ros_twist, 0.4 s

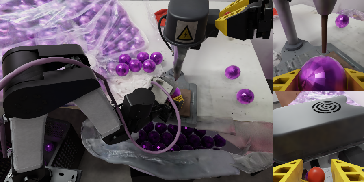R 309 -128 321, 33 88 -35, 93 -37 -4, 35. L 292 -43 61, 77 -60 -23, -61 -79 0, 50. Camera -77 1 550, 60 12 -79, 12 -99 -5

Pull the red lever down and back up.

right_twist: {linear: {x: 0.000, y: 0.001, z: -0.001}, angular: {x: 0.00, y: 0.00, z: 0.00}}
right_gripper: {position: 0.030}
left_twist: {linear: {x: 0.001, y: 0.001, z: -0.001}, angular: {x: 0.01, y: 0.00, z: 0.00}}
left_gripper: {position: 0.046}
